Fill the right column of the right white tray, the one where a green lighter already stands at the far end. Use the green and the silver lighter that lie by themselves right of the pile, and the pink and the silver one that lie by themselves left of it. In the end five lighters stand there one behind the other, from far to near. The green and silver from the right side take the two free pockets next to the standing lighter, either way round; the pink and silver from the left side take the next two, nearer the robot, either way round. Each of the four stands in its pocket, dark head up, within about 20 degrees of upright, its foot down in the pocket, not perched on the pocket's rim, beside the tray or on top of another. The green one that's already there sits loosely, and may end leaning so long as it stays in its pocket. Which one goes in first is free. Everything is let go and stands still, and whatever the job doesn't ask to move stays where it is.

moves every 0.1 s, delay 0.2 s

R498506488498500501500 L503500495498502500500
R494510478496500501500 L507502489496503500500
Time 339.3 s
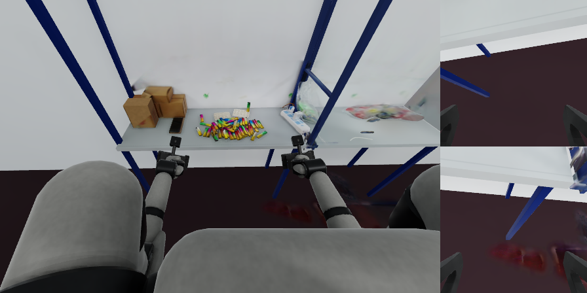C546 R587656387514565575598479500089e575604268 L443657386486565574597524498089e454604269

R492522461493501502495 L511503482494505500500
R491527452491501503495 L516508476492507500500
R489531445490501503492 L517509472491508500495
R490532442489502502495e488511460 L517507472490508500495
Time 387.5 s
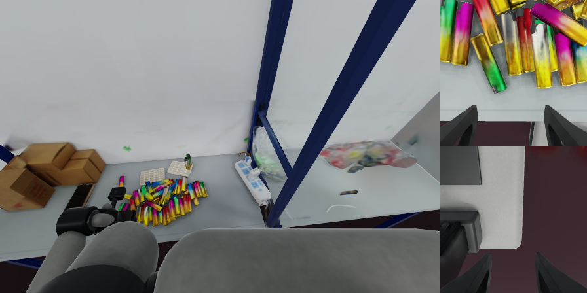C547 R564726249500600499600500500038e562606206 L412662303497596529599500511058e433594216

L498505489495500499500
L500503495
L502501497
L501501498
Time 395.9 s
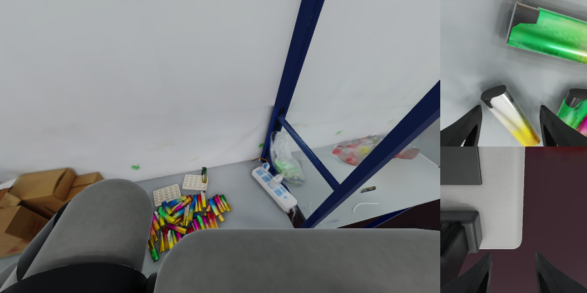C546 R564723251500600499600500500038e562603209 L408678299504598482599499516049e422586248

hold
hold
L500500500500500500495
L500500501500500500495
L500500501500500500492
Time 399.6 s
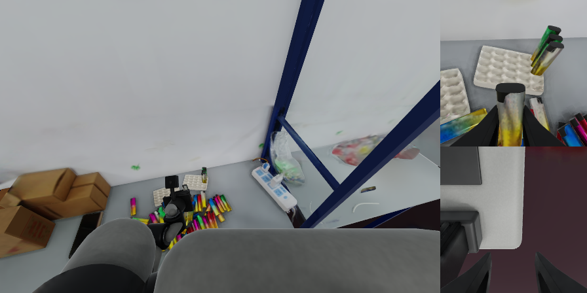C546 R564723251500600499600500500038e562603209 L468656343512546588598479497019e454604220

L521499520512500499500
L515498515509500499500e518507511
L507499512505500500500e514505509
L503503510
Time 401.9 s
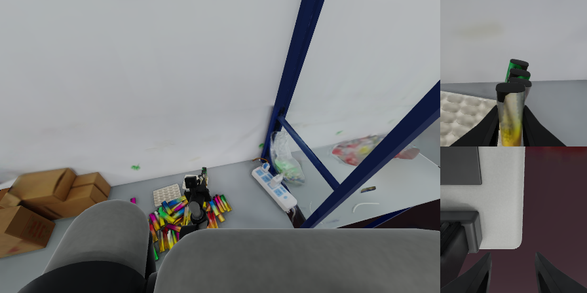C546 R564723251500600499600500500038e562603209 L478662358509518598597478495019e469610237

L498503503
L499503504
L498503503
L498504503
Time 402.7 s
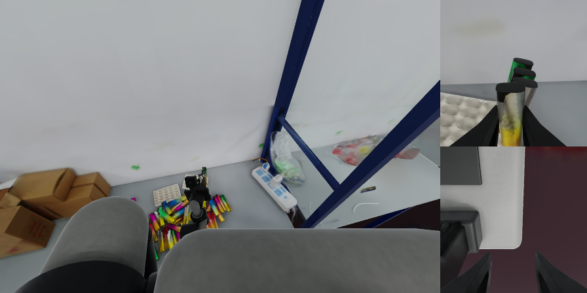C546 R564723251500600499600500500038e562603209 L477664360509518598597478495019e470611239

L498503497500499507500
L502503497500499511500
L504504497500499509500
L505503499500500507500
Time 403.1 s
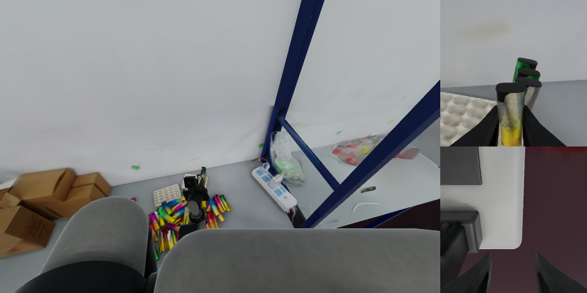C546 R564723251500600499600500500038e562603209 L476664359507518598599486495019e469611240

L505504499500500508500
L506503499501499508500
L506503499500499506500e511501501
L504503499e510501499
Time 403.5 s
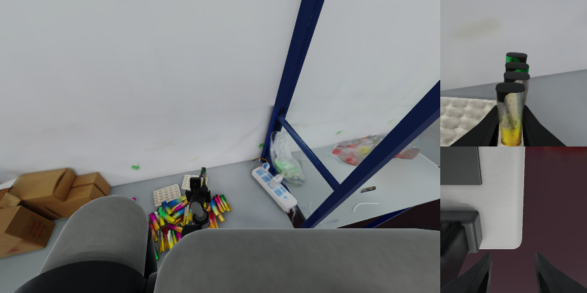C546 R564723251500600499600500500038e562603209 L478665359506517598600498495019e470611240

L501503499
L498503498
L498503498
L498503498
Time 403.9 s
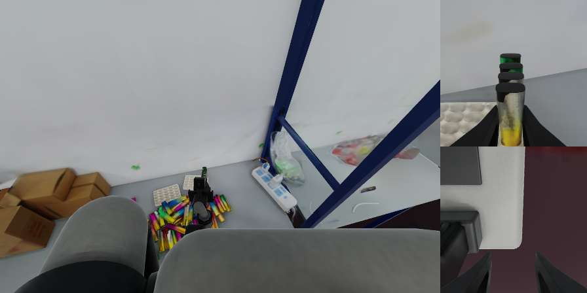C546 R564723251500600499600500500038e562603209 L480664359505517598600500495019e472611241

L498503498
L499502498
L499502499
hold
hold
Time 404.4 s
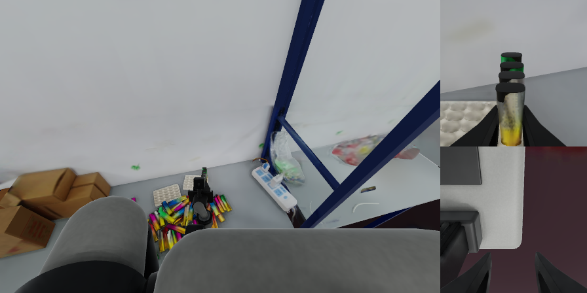C546 R564723251500600499600500500038e562603209 L480665359505517598600500495019e472611241

L499500500500500500515
L500500500500500500515
L500500500500500500511
hold
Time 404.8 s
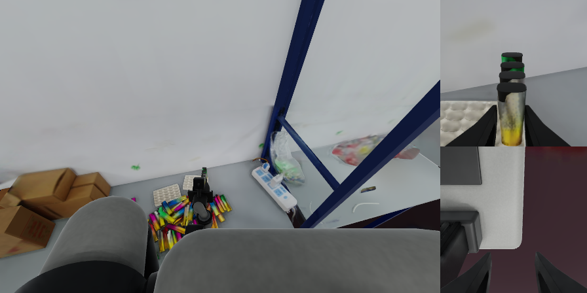C546 R564723251500600499600500500038e562603209 L479665359505517598600500495032e472611241

hold
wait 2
L500498493
L500497485
L494492480496500500500
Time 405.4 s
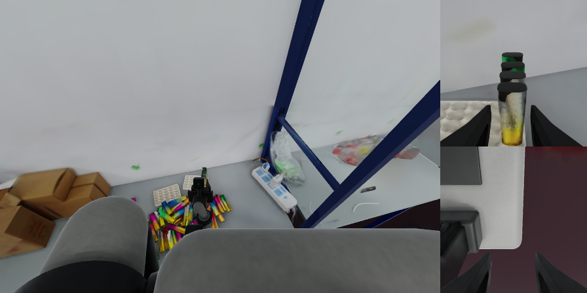C546 R564723251500600499600500500038e562603209 L479664359505517598600500495033e472611238

L491489479491500500500
L477483482487500501500e490494465
L466484482483500501500e486493470
L454484483481500502508
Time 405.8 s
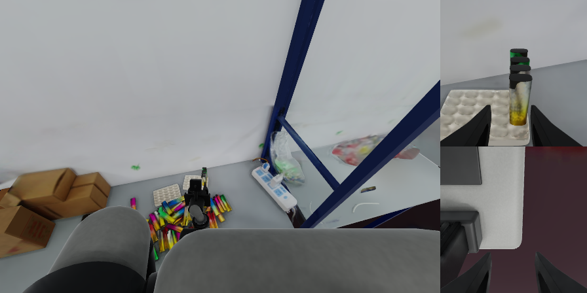C546 R564723251500600499600500500038e562603209 L475660352505529596600499495033e468609229

L453487484479501502508
L451490485478501501508
L452491486479501501505
L452495488479502501507
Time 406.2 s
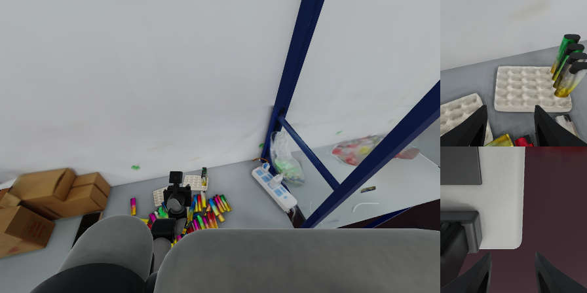C546 R564723251500600499600500500038e562603209 L455655344503557582600500496042e460607223

L451498490479502501505e462492521
L450503491480501502507
L449508490479501502505
L449515488478501502507
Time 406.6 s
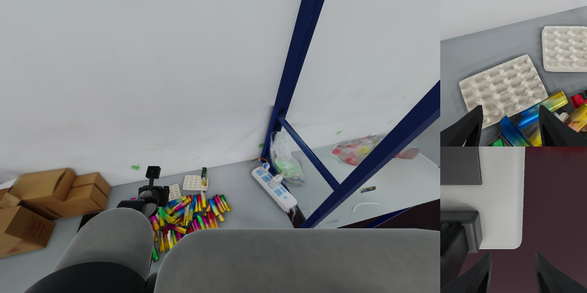C546 R564723251500600499600500500038e562603209 L435656338503579561600499495049e447603229

L447515490479501502505
L453514493482501502506
L459513494484501502500
L471510496489501502500
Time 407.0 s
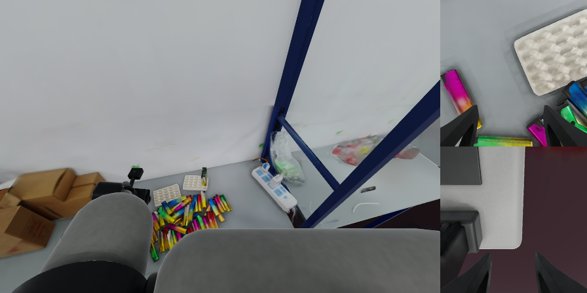C546 R564723251500600499600500500038e562603209 L414664332502594534600499495057e434597240

L476505498492500502500
L489501501497501501500
L496499502
L499498502
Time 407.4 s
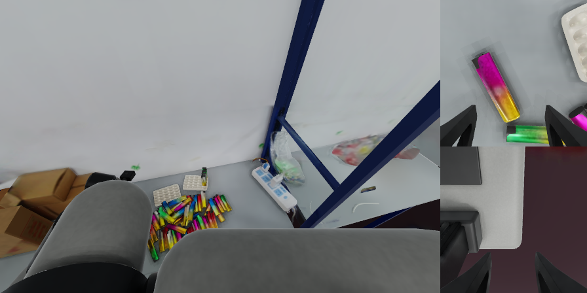C546 R564723251500600499600500500038e562603209 L406668331502598521600499495058e427591247

hold
L499499502
L498499502
L499499502
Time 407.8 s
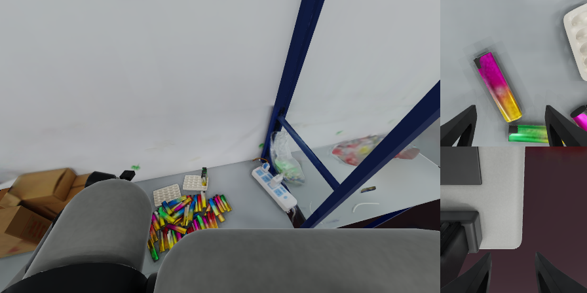C546 R564723251500600499600500500038e562603209 L406667331501598522600500494058e427591248

L499499501
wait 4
L499503500497499500496
L498506498495499500500
L499507498494499500500
L499505499495499500500
L499506498495499500495
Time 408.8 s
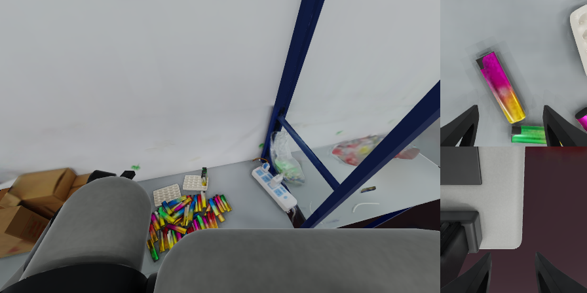C546 R564723251500600499600500500038e562603209 L405669331501598518600500495055e426590251

L499506497494499500495
L499507497493499500500
L500505498495499500500
L500505500
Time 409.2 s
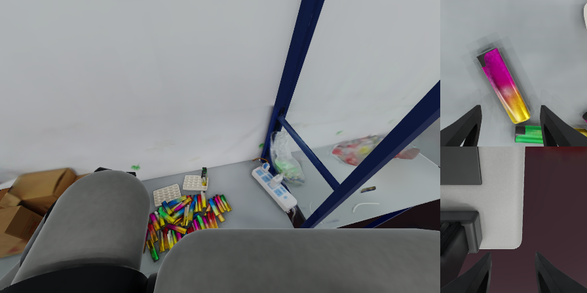C546 R564723251500600499600500500038e562603209 L404672329500600510600500495050e426589255

L502508499
L504510498
L504509500
L502508501
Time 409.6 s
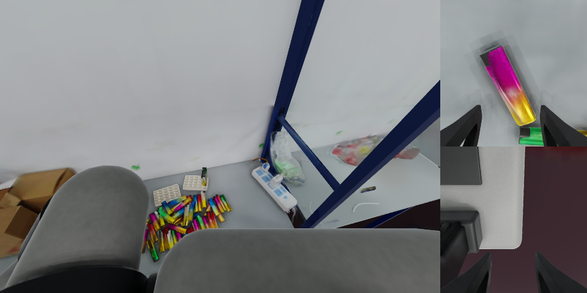C546 R564723251500600499600500500038e562603209 L404674329500600508600500496050e426588257

L502506501
L503506501
L503506501e499498505
L503506501e499498504
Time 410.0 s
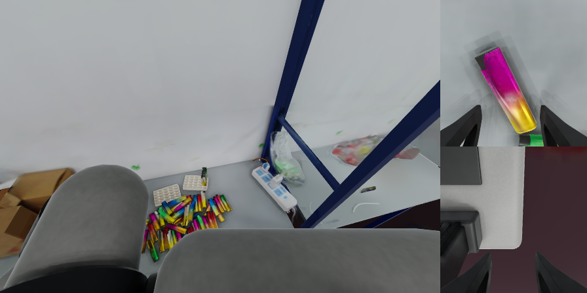C546 R564723251500600499600500500038e562603209 L404676329500600508600501496050e427588258

L501505500
L498504500
L499504501
L500503500
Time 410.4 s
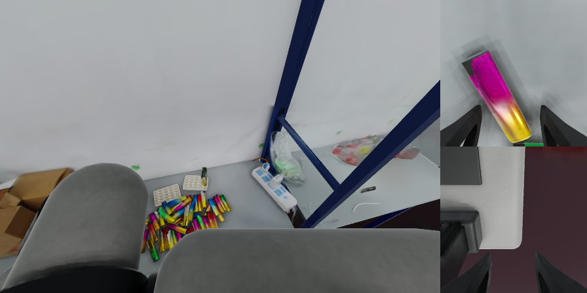C546 R564723251500600499600500500038e562603209 L404678329501600508600499496050e427588259

L502503500
L502503499
L500500500
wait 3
L501501500500500500495
L501501500500500500495
L501501499500500500492
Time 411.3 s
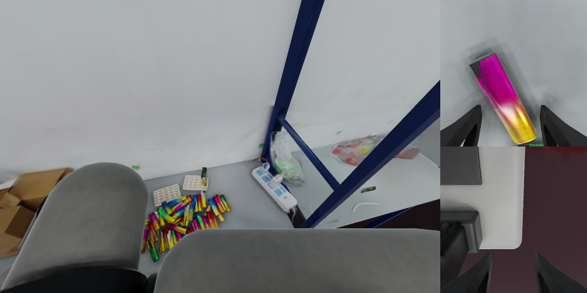C546 R564723251500600499600500500038e562603209 L404678329501600508600500496046e427588259

L500501500500500500492
L500501500500500500492
L500501500500500500492
L500500499500500500492
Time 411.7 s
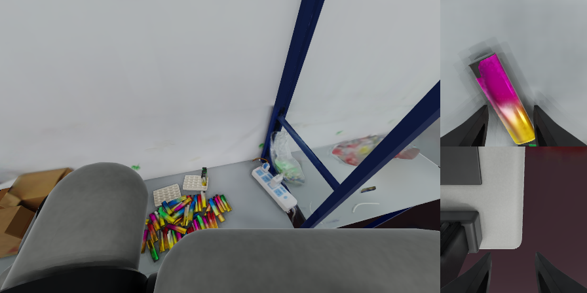C546 R564723251500600499600500500038e562603209 L404678329500600508600500496036e427588259

L500500500500500500492
L500500500500500500492
L500500500500500500492
L501500500500500500492
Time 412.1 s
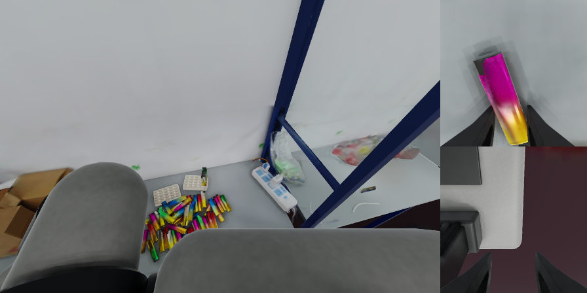C546 R564723251500600499600500500038e562603209 L404678329500600508600500496023e427588260

L501500500500500500492
L500500500500500500495
L500500500500500500495
L499499500500507500506
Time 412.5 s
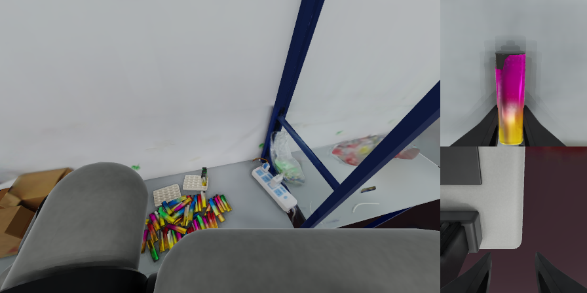C546 R564723251500600499600500500038e562603209 L404678329500600508600500496019e426587260

L497498500499514500500
L494498500499517500500
L492498500499517500500
L491498499499517501500
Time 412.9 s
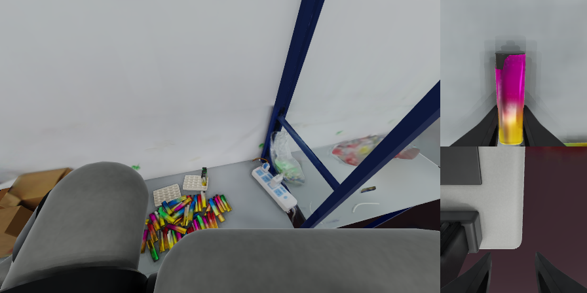C546 R564723251500600499600500500038e562603209 L404678330502600507598499481019e424584260

L491498498499517501500
L492499499499517501500
L491499499499516501500
L493498499499509501516
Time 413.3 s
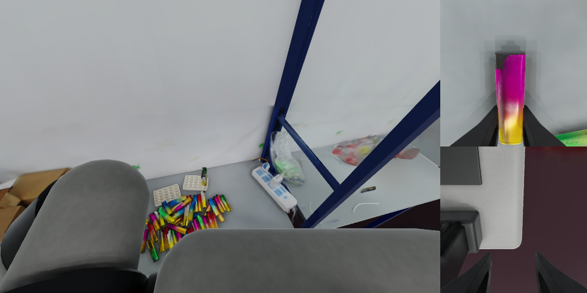C546 R564723251500600499600500500038e562603209 L402678330503600506590500457019e420579260

L495499498499503500516
L498499500500501500511
hold
L498500499
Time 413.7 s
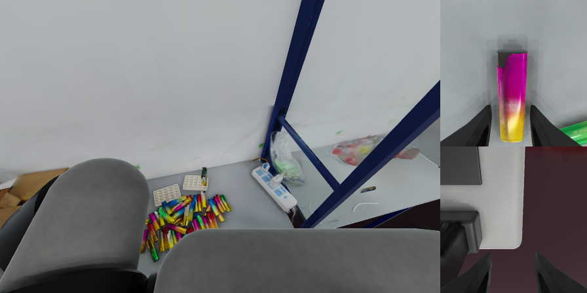C546 R564723251500600499600500500038e562603209 L401677330503600506587500450034e418577260

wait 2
L500497501
L501495502
L505494508494500503500
L508496512488499506500
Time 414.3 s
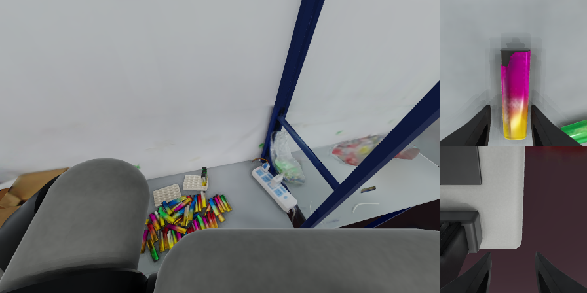C546 R564723251500600499600500500038e562603209 L401676331503600506586501449034e419576263

L513496522488499507500
L515497526489500506500
L511501517493499503500
L510504511
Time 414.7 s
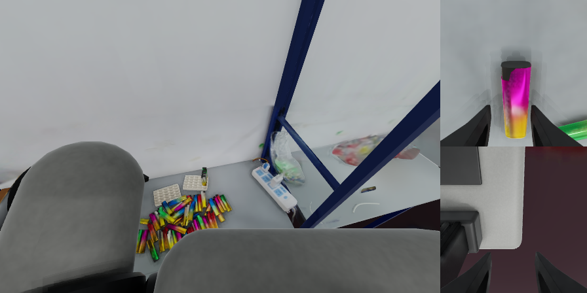C546 R564723251500600499600500500038e562603209 L402676334492599487586501449034e424576272

L505505504
L502505499
L503503501500500500495
L504502501501500499495
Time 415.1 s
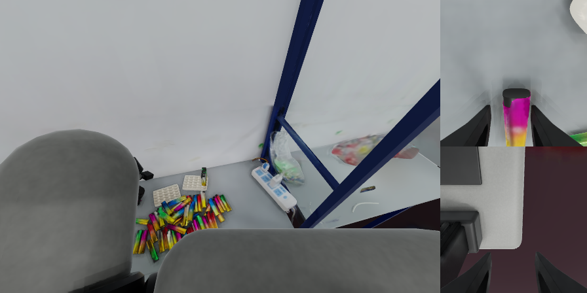C546 R564723251500600499600500500038e562603209 L403677336491598485587500450034e429577279

L502501501500500499492
L502501501500500499492
L501501499500500500492
L503501500500500500492
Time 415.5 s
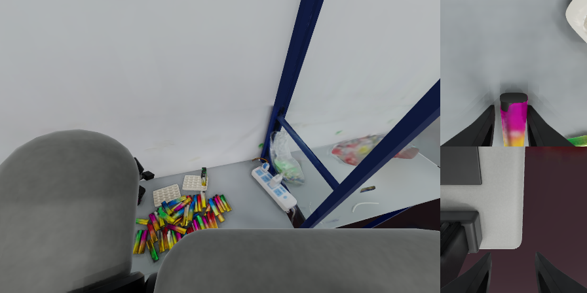C546 R564723251500600499600500500038e562603209 L404678336491599485587500450023e430577279

L501500501500500500492
L499500500500500500492
L501501499500500500495
L500501499500500500506
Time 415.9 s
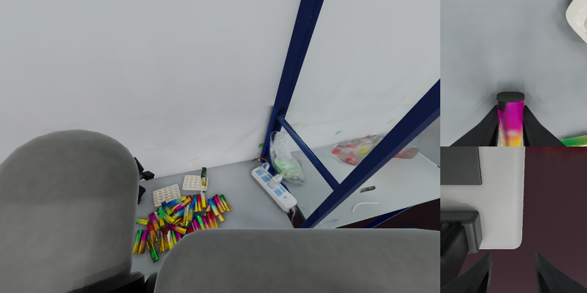C546 R564723251500600499600500500038e562603209 L404678337492599486586500450019e429577279

L502491501504498498500
L505482501508497497500
L508476500511495497500
L510477497513493496500
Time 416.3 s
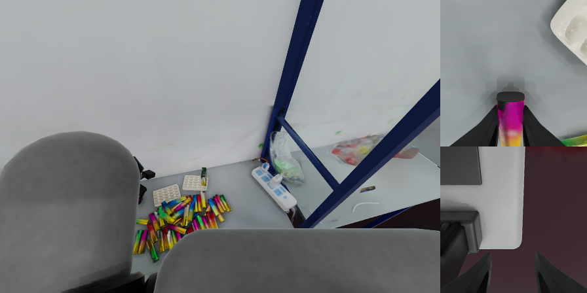C546 R564723251500600499600500500038e562603209 L409674339496600492587499451019e426577274

L521481496515493494500
L527484493515493493500
L531488492515493492500
L533490493515493492500
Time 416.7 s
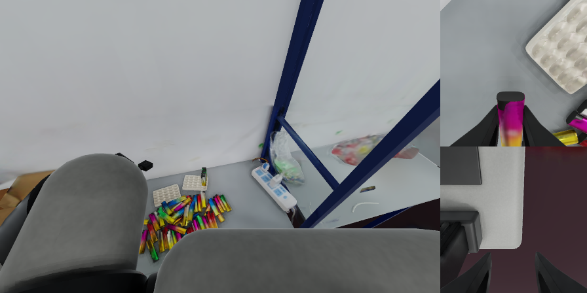C546 R564723251500600499600500500038e562603209 L416663341504599516592502461019e421580259

L536493495515493492500
L541494497516493491500
L540495499517493491500
L539494501518493491500
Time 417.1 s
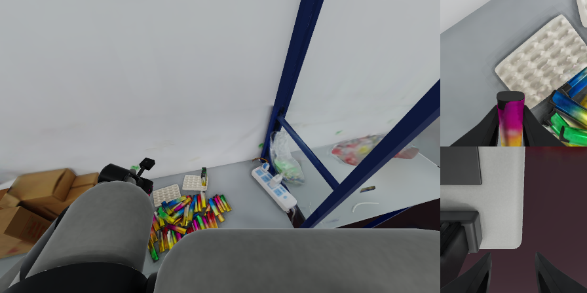C546 R564723251500600499600500500038e562603209 L428657341511591539596501470019e427590243

L540495501518492491500
L539496501518492491500
L538497501518492491500
L538498501518492491500
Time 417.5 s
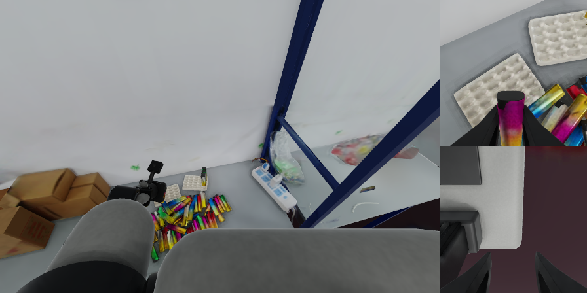C546 R564723251500600499600500500038e562603209 L443654342516576563598496480019e440600230

L538500502518492491500
L538500503518492492500
L537502505518491492500
L536504506517491492500e525505496
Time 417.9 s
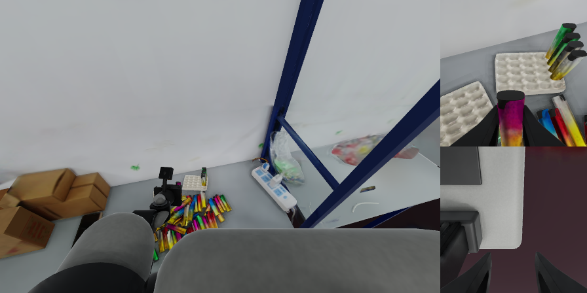C546 R564723251500600499600500500038e562603209 L460653344517555582599488487019e454605222

L531504507515493493500e519505502
L526503508513494494500
L517501507510495496500
L514499506507496497500
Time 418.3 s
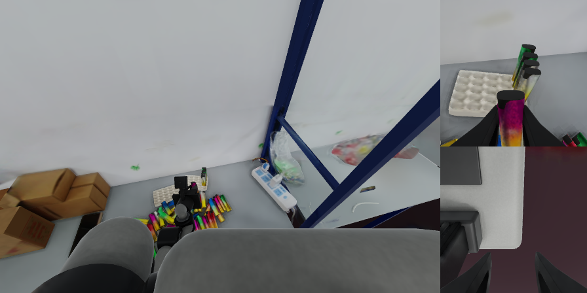C546 R564723251500600499600500500038e562603209 L473656346513534593598480494019e463607220

L505500508504498499500
L501502510e496503511
L500502509e494502510
L500501507
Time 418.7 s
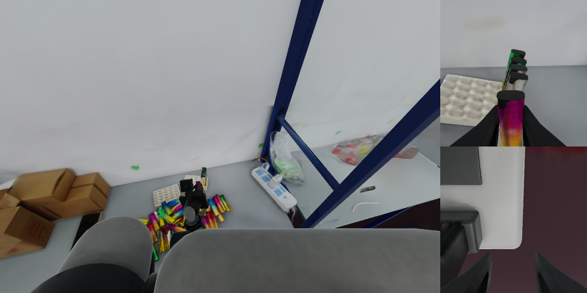C546 R564723251500600499600500500038e562603209 L476657348511529595597477496019e467608223

L499501503
hold
L500498501
L500498501
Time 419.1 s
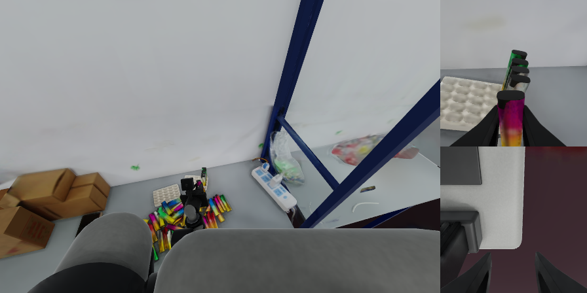C546 R564723251500600499600500500038e562603209 L476658349511529595597478496019e466608225

L500498501
L500498501
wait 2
L501499508506499500500
L502499516512498499500
L503505514509498499500
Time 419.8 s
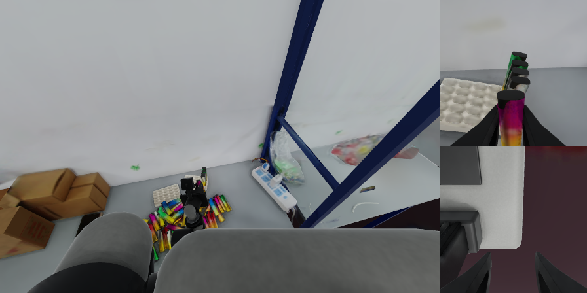C546 R564723251500600499600500500038e562603209 L476657350510525596597478496019e467609226

L503507508505499500500
L502507504
L501507502
L501504502
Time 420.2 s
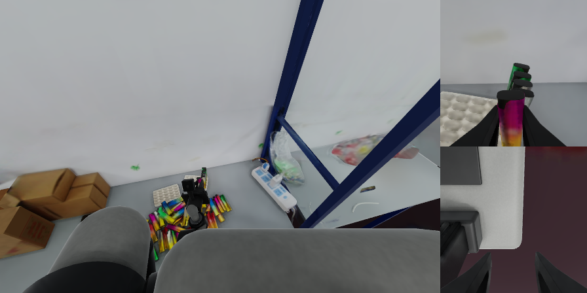C546 R564723251500600499600500500038e562603209 L477660354508516598597478496019e470610231

L501504502
L500503503
L500503503
L499504504
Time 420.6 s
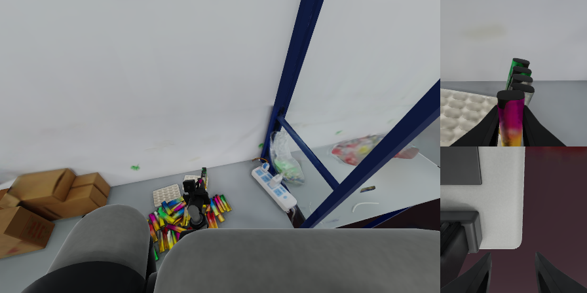C546 R564723251500600499600500500038e562603209 L477661355508516598597478496019e471610233

L499504504
L496502501
L493502499
L492502497
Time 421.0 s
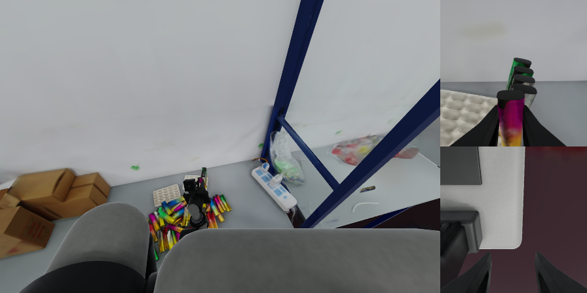C546 R564723251500600499600500500038e562603209 L477662356508516598597478496019e471610235

L493502497500500502500
L499503497500500507500
L503503498500500511500
L505505498500500510500
